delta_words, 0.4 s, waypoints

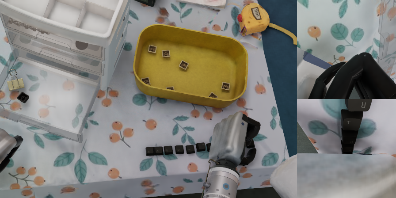R 319 860 301, 66 74 12, -17 0 98, 25, tips -11 98 112, -27 120 138, -27 80 81, -39 88 64, -56 85 55. L -174 833 244, 35 93 7, 52 -26 82, 0, tips 1 100 104, 23 107 136, 24 80 83, 37 88 66, 53 88 56. Camera 866, 10 90 41, 99 -11 0

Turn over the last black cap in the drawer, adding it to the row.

R left 14 up 12 away 3 tipnear 1 ccw 2 tipleft 3 open 8t500500500i500499500 L right 0i500500500
